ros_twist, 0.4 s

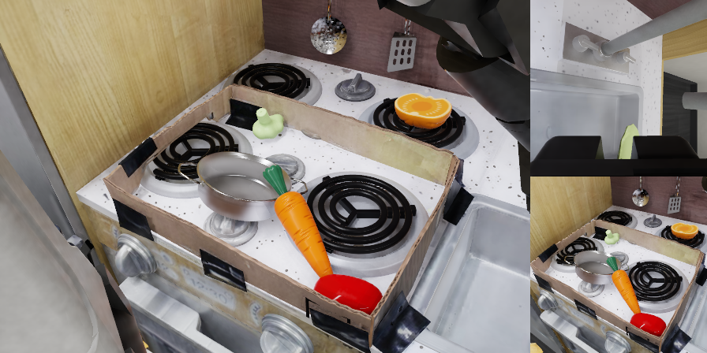R 271 -245 88, 43 -58 -70, 6 -75 66, 3. Camera -20 -160 340, 61 45 -65, 55 -83 -7

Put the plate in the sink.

twist: {linear: {x: 0.003, y: -0.052, z: -0.103}, angular: {x: -0.02, y: -0.21, z: -0.04}}
gripper: {position: 0.000}
